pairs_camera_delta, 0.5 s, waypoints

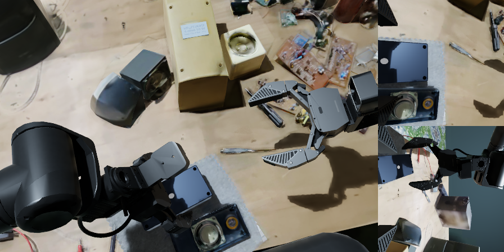R 112 13 643, -94 25 24, -16 -93 34, 108. L -24 138 714, 37 14 92, 47 83 -31, 106. Camera 813, 0 -35 -94

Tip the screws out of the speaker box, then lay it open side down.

R: position x=-1 y=-1 z=-1 rotation rx=-0.1 ry=+0.0 rz=+0.0 grip=-1 | L: position x=-8 y=-7 z=-31 rotation rx=+1.9 ry=+3.1 rz=-0.6 grip=+2
